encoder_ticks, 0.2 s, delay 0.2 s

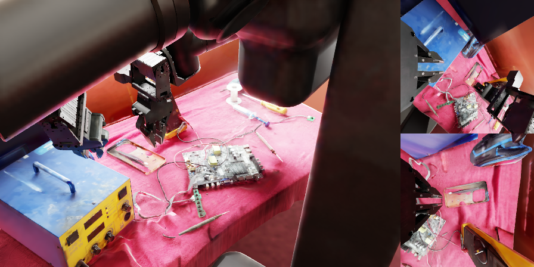R joints -43 -27 80 -90 -133 17 -77, 356 -43 86, 1 0 -100, -16 -99 0, 13. L joints -37 74 -66 -135 76 49 17, 318 169 200, 32 -39 -86, -76 -65 1, 20. Camera -231 518 677, 50 -64 -58, -79 -62 0
1563,1745,2959,1020,531,2243,1170,13,1627,2892,1298,510,2916,2610,2240,20

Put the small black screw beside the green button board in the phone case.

1674,1702,2950,856,587,2037,1106,14,1627,2892,1298,510,2916,2610,2240,20
